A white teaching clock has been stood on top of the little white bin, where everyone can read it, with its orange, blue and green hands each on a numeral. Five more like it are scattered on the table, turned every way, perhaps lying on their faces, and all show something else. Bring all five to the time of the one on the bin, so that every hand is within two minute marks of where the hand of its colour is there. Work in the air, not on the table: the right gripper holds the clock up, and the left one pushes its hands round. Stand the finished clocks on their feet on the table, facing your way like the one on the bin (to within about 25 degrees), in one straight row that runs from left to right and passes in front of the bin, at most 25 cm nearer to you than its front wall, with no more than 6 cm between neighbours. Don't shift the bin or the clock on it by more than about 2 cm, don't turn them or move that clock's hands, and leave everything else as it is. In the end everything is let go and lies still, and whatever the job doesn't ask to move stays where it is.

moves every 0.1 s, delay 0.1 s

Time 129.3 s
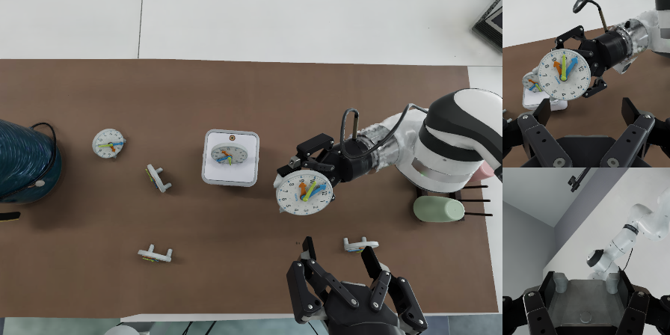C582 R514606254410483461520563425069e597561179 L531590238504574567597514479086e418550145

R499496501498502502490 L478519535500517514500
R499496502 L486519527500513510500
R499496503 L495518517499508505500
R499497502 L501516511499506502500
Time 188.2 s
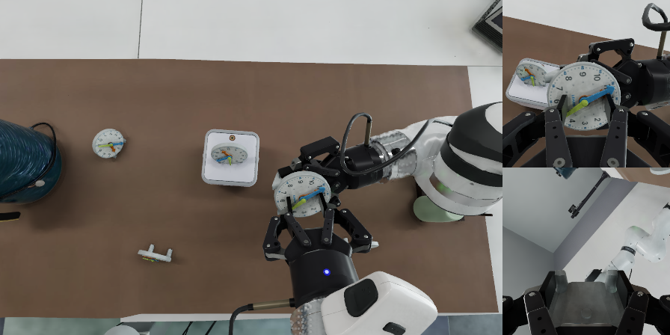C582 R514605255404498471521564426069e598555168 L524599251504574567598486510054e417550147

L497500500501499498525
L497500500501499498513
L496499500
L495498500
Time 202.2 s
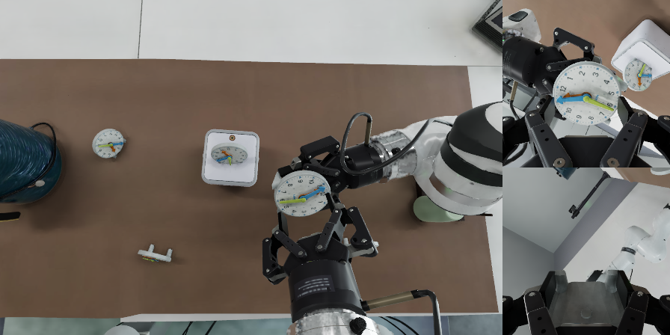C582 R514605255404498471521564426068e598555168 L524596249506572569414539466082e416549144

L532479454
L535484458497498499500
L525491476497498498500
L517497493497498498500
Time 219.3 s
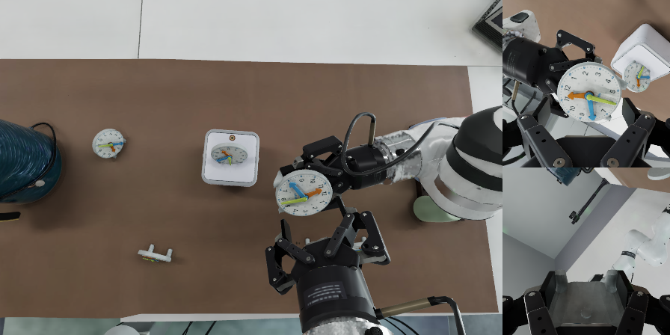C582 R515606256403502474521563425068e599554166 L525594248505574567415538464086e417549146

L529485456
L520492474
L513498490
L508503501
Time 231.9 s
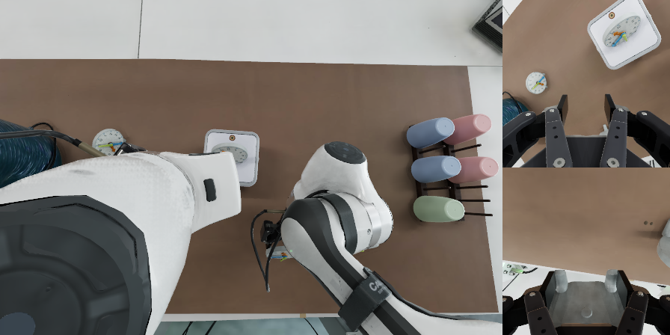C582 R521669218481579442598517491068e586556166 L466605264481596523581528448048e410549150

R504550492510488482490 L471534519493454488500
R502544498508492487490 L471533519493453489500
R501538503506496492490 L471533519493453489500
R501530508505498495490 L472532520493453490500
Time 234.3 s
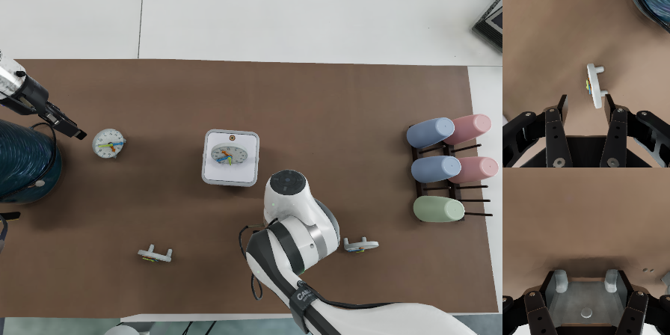C582 R522691215503586449600499504068e578561172 L390654297515595474423528558048e396574197

R501499499 L504511518496490497500
R501499499 L511506513498497496500
R501499498 L513504510499499495500
L513504508499500495500
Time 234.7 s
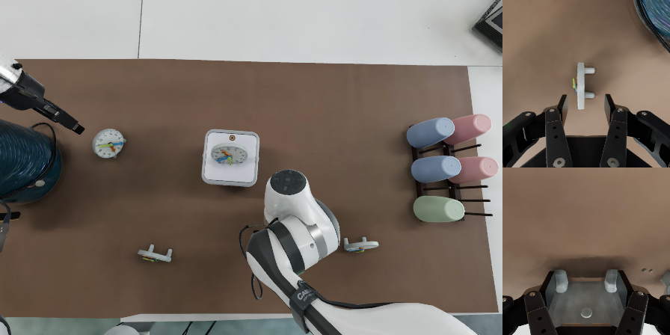C582 R523691215503586449600499504068e578561172 L387657300517595473415528545048e394580201

L513505507499501495500
L509505508500501496500
L506503509
L503499508
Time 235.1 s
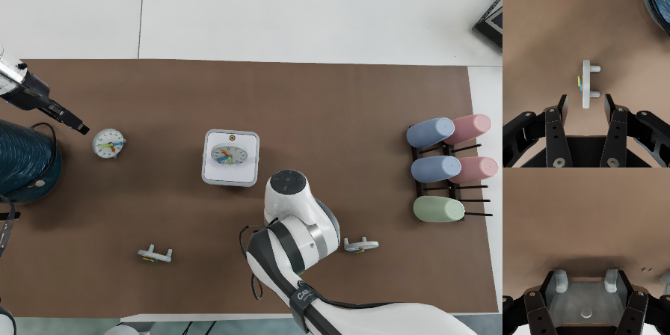C582 R523691214503586449600499504068e578561172 L389658300520594471416531544048e393582202

L501495505
L500493502
L499494500
L499497499
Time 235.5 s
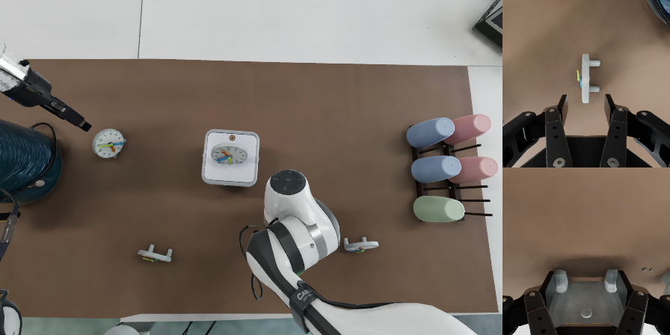C582 R523691214503586449600499504068e578561172 L390658302521594473417532545048e393584204

L499499498
L500500497
L500500497
L501500497
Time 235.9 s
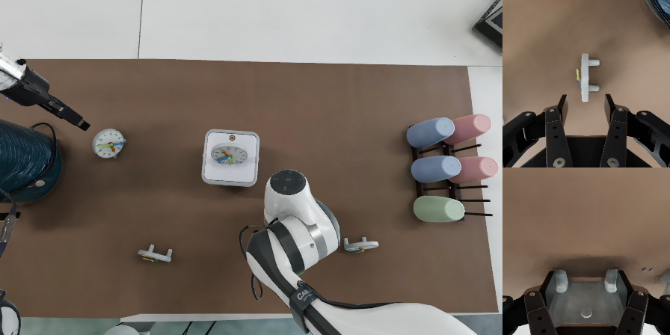C582 R523691214503586449600499504068e578561172 L390658302521594473417532546048e393584204

L501500497
L500500497
L500500497
L500500497
L500500498
L500500498
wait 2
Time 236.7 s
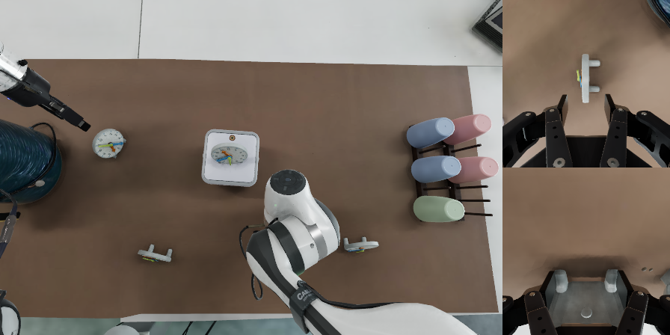C582 R523691214503586449600499504068e578561172 L390658302521594472417532546048e393584204

hold
hold
hold
hold
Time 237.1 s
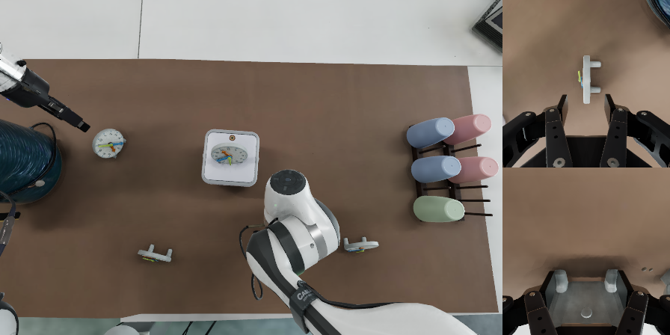C582 R523691214503586449600499504068e578561172 L390658301521594472417532546048e393583203

hold
hold
hold
hold
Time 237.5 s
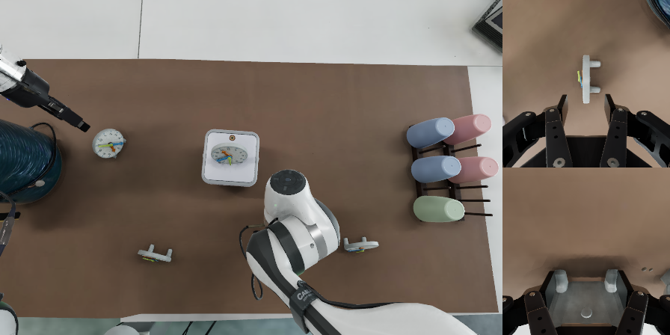C582 R523691214503586449600499505068e578561172 L390658302521594473417532546048e393583203

hold
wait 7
R499501500500500500519 L501509498
R500501501500500500519 L503517495
R499496506500500500519 L505527492
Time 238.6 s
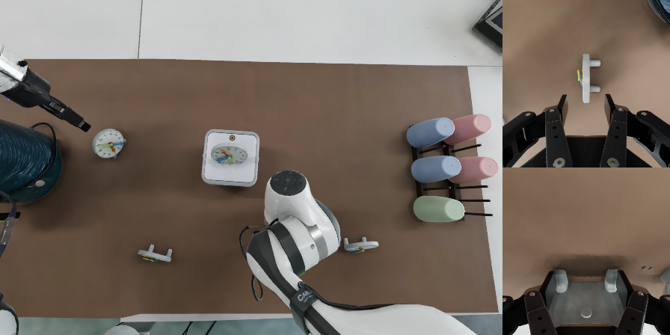C582 R523691214503586449600499505071e579561171 L390659302521594473417532546048e393583203

R499492512500500500513 L507531488
R501480522500502500500 L507528487
R504470531500504500500 L506523487
R513459533500512500500 L505515488
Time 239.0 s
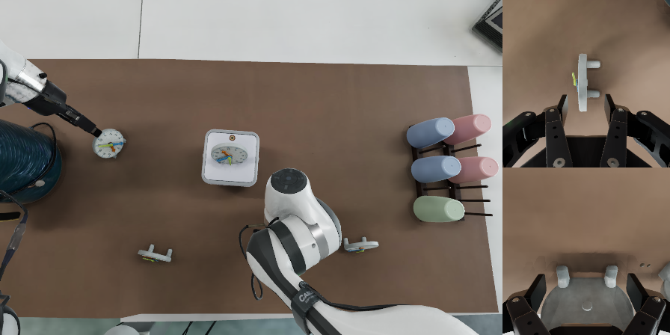C582 R523688216503586449600499504087e579560171 L392669300521594473417532546048e394582203

R522452530499518500500 L503511490
R528448522499524500500 L502504492
R530446516498526500500 L501500495
R532446510498527500500 L501498496
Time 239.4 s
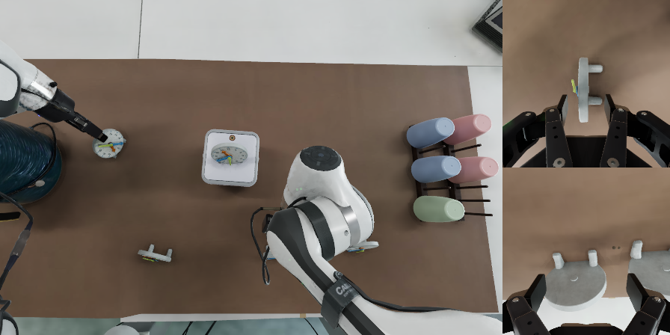C582 R529675224494586449599500489087e585557168 L393673298521594472417532546048e395581202

R533448504498527500500 L500497498
R534450501498528500500 L500497498
R535450500498528500500 L500498498
R535450500498528501500 L500498498
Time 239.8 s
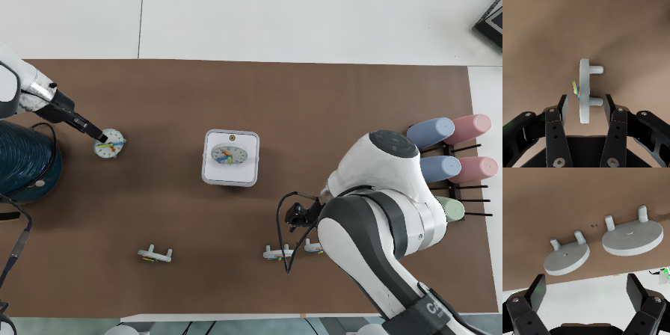C582 R538660227483585450594500467087e592552160 L393673298521594472417532546048e395580201

R535450501498528501500
R533453501498526501500
R530456501498525501500
R524464501498522501500
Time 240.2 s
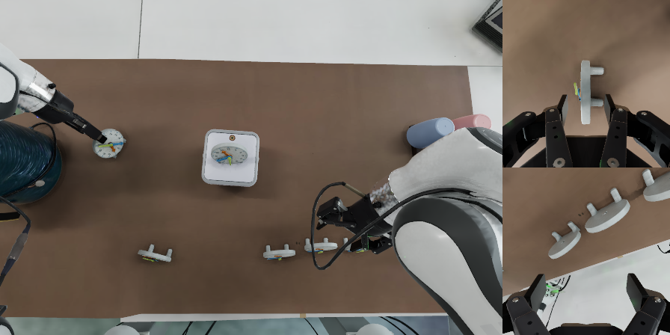C582 R551643228468584456581500441087e600548147 L393672297521594473417532546048e395580201

R520470501498519500500
R511482501498513500500
R505491501498508500500
R500498501498505500500
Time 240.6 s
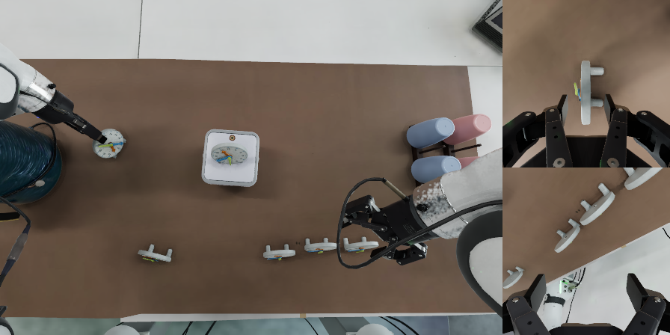C582 R557634228462584461572500430087e603547140 L393672297521594473417532546048e396580201

R499500502498504500500
R499500502498504501500
R499500503499504501500
R500500503499503500500
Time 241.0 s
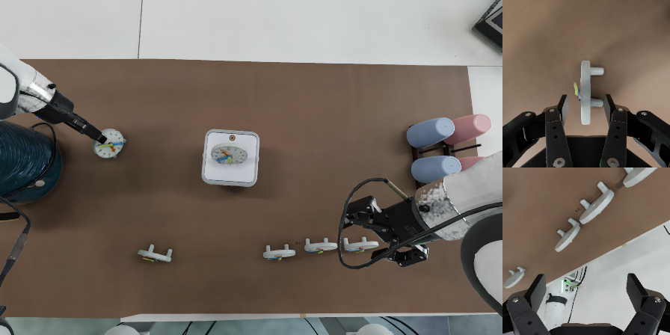C582 R557634228461584462570500429087e604547139 L393672297521594473417532546048e396580201

R500500503
R500500503
R500500502
R500501502
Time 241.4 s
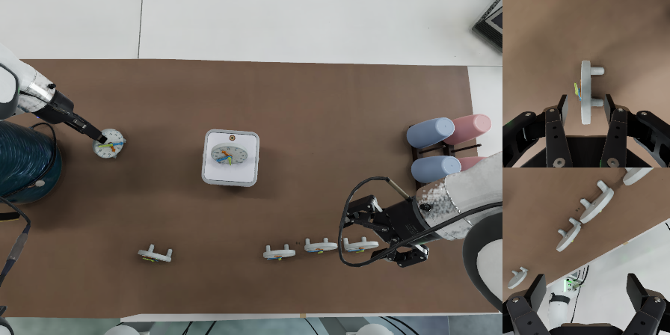C582 R557634228460583462568499427087e604547139 L393672297521594473417532546048e396580201

R500501502
R500501502
R500501502
R500501502
R499501502
R499501502
R499501502
R499501502
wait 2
L500500501500500500460
L500500501500500500460
L500500501500500500460
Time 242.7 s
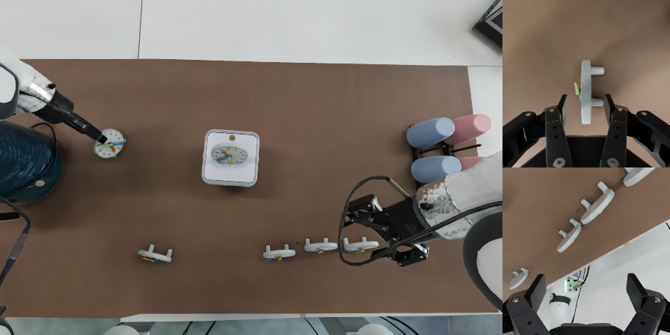C582 R557634228460584462568499427087e604547139 L393672297521594473417532546040e396580201

L500500501500500500467
L500500501500500500482
L500500501500500500489
L500500501500500500489
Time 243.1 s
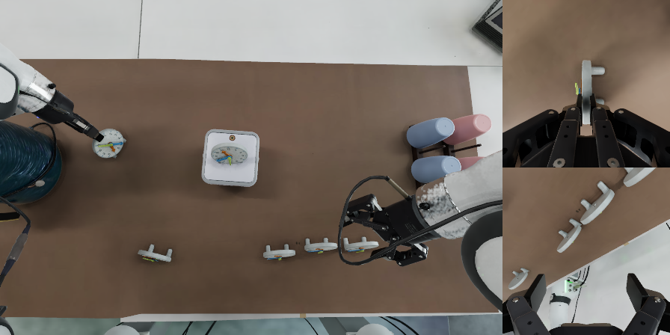C582 R557634228460584462568499427087e604547140 L393672297521594473417532546011e396579201

L500500501500500500489
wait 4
L501488500
L502476500
L517471486499511500490
L532470471499521500490
L545476458499530501490
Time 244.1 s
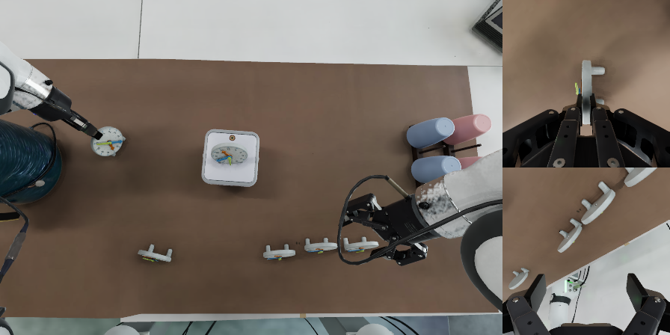C582 R557634228460584462568499427087e604547140 L395668298521594473420533550011e397578200

L550483448499535503490
L550490440499537504490
L548494437499538504490
L545496437500538503490
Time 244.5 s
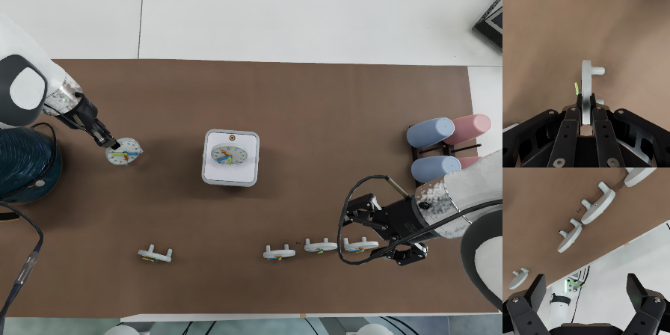C582 R557634228460584462568499427087e604547140 L412664287511594467441533574011e403572194

L542498438500538503490
L541498440501538503490
L540498441502538503490
L540498442502539503490
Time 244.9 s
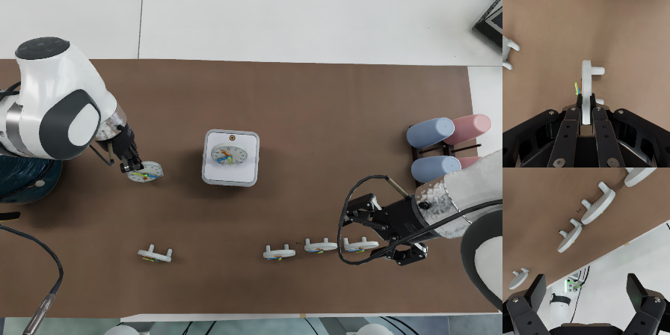C582 R557634228460584462568499427087e604547140 L429664273498593464474534590011e409564184

L539498443502539503490
L538498444502539503490
L538498446503539503490
L537497447503539503490
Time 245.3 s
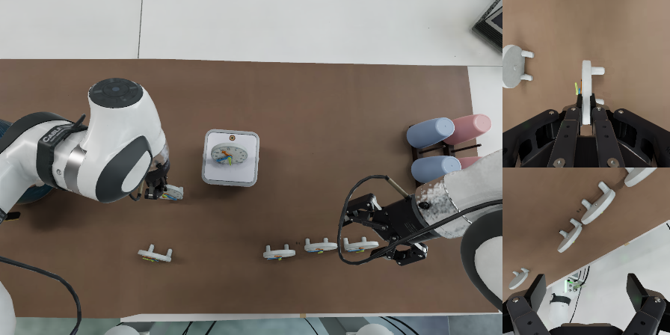C582 R557634228460584462568499427087e604547140 L446664258486594467510534593011e413559175

L537497448504540503490
L537497449504540504490
L536498450504540503490
L536499452504539503490
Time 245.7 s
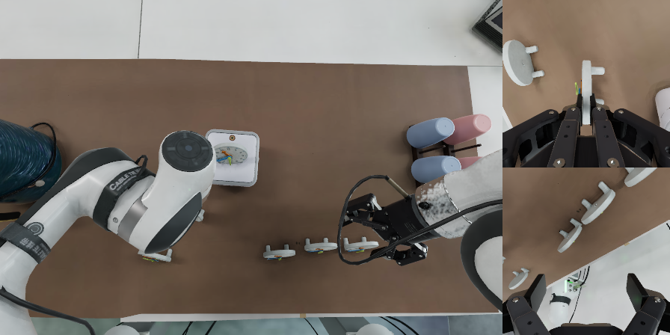C582 R557634228460584462568499427087e604547140 L460664245477594474541533585011e416556168

L535501454504539503490
L530503460505533503490
L525505465505528503490
L513508475504518503490
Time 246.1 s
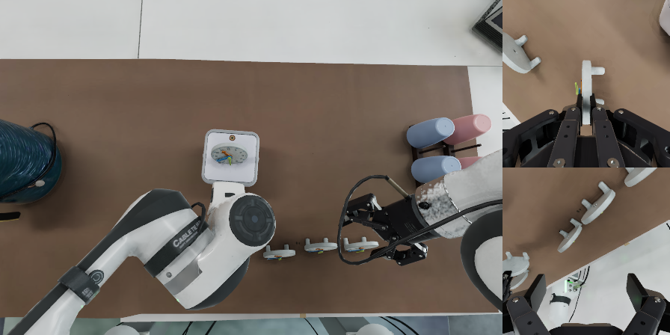C582 R557634228460584462568499427087e604547140 L477665229469594486572532562011e419554162

L504511484504511503490
L495513494504506503490
L491514500504505502490
L490513502504504502490
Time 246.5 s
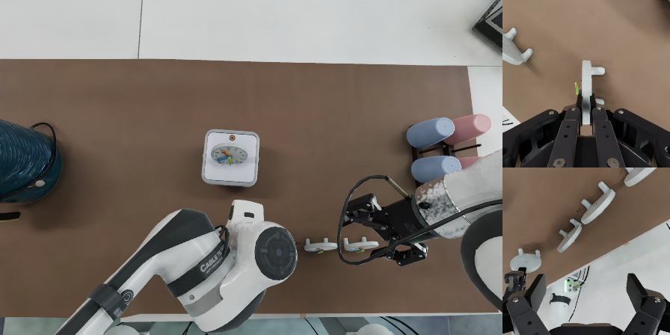C582 R557634228460584462568499427087e604547140 L482669223468594489577532554011e421554160

L491512502504503503490
L491509503504503503490
L492507503503503503490
L493505504503502503490
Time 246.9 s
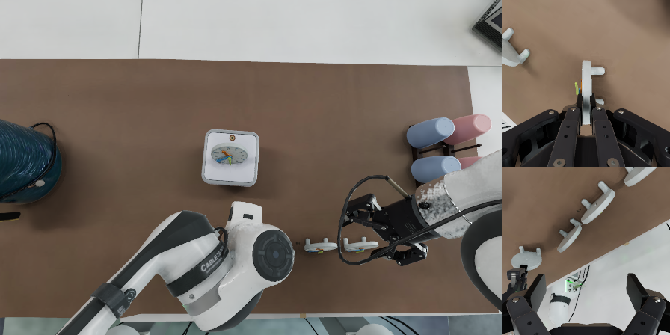C582 R557634228460584462568499427087e604547140 L482671223468594490578532554011e421554160

L493504504503502503490
L493504504503502502490
L493504504504502502490
L494504503503502502490
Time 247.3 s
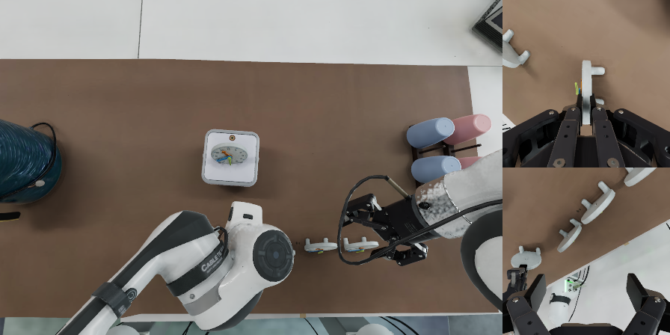C582 R557634228460584462568499427087e604547140 L481671224467594491578532553011e421554160

L496502501
L498500500
hold
hold
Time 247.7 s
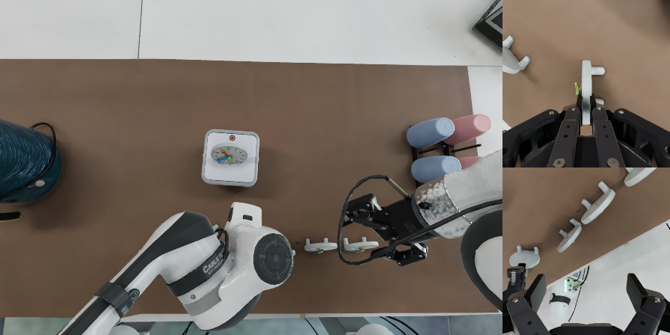C582 R557634228460584462568499427087e604547140 L480672224466594493579532552011e421554160

hold
L500499499500499500538
L500499499500500500538
L500499499500500500538
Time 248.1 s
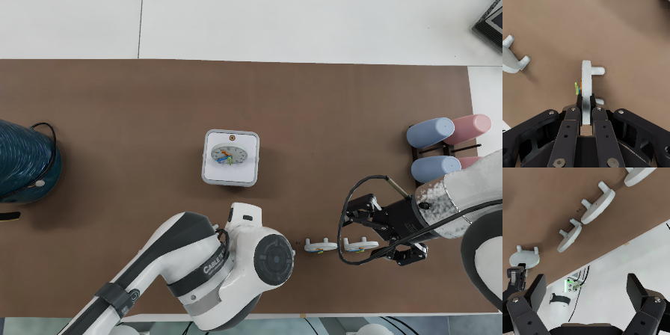C582 R557634228460584462568499427087e604547140 L480672224466594494578532553016e421554160

L499499499500500500528
L499499499500500500516
hold
hold
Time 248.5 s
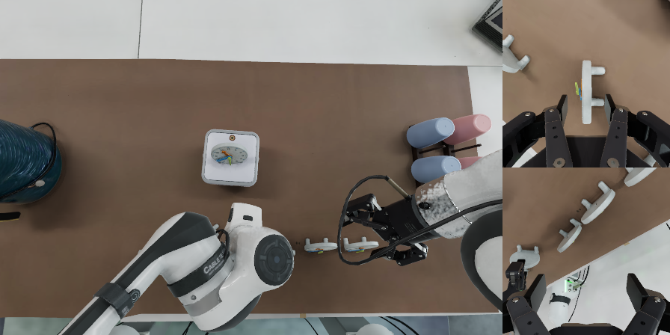C582 R557634228460584462568499427087e603547140 L480672224466594494578532553049e421554160

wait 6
R491506500 L502491500
R482512500500501500500 L505483501
R466524501500502500500 L506467501502498498539
R451536503500504500500 L507452501504497497539
R442545503500506500500 L500439499509493493539
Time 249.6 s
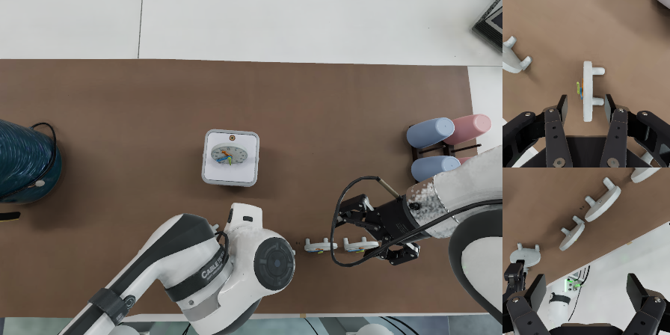C582 R552636228460583462569500428087e603547141 L480668225467594496578530554055e419553157

R439549502499507499500 L493432496512490490527
R439549501499508499500 L483430492515487487515
R440548502499508499500 L474432489516486486500
R441547502499508499500 L469436488517486484500
